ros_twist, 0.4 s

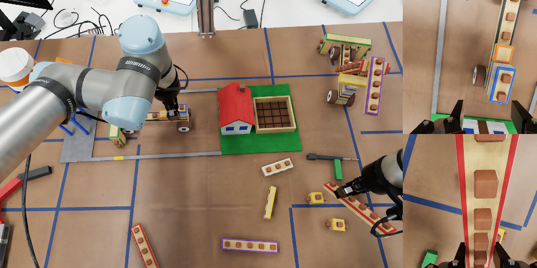R 335 -369 97, -5 22 -97, -32 92 23, 31. L 571 91 176, 10 -4 -99, 98 19 9, 55. Camera 192 -19 828, 41 5 -91, 0 -100 -5

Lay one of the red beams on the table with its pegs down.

right_twist: {linear: {x: 0.011, y: 0.051, z: 0.014}, angular: {x: -0.03, y: 0.18, z: -0.04}}
right_gripper: {position: 0.000}
left_twist: {linear: {x: -0.035, y: -0.004, z: 0.041}, angular: {x: -0.08, y: -0.10, z: 0.15}}
left_gripper: {position: 0.055}
